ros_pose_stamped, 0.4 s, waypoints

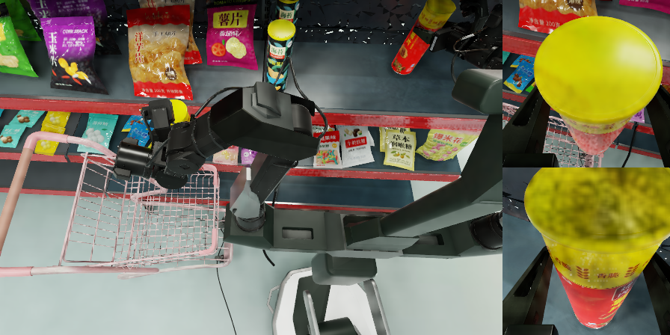R 481 -119 174, 87 40 -29, 41 -91 0, 66. L 149 520 155, 90 22 -37, 24 -97 1, 67. Camera -204 308 693, 41 4 -91, 7 -100 -1
right_pose: {position: {x: 0.4808, y: -0.1193, z: 0.1741}, orientation: {x: -0.786, y: -0.170, z: -0.581, w: 0.127}}
right_gripper: {position: 0.0665}
left_pose: {position: {x: 0.1493, y: 0.5197, z: 0.1551}, orientation: {x: -0.823, y: -0.104, z: -0.555, w: 0.064}}
left_gripper: {position: 0.0670}

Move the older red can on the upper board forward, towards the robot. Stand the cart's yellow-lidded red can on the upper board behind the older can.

right_pose: {position: {x: 0.4359, y: -0.1312, z: 0.1744}, orientation: {x: -0.783, y: -0.167, z: -0.585, w: 0.128}}
right_gripper: {position: 0.0262}
left_pose: {position: {x: 0.2059, y: 0.4003, z: 0.2125}, orientation: {x: -0.827, y: 0.014, z: -0.561, w: 0.013}}
left_gripper: {position: 0.0266}
